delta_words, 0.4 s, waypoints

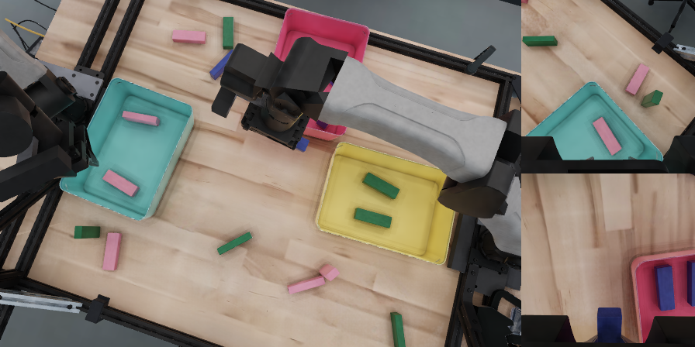R 60 612 172, -13 99 5, 40 0 91, 21. L -304 567 111, 24 83 -50, -89 -1 -45, 38. Camera 710, 0 99 17, 100 0 0

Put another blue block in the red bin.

R right 32 up 41 away 57 tipaway 2 cw 12 tipleft 4 close 12 L left 31 down 34 near 54 tipnear 2 cw 19 open 1
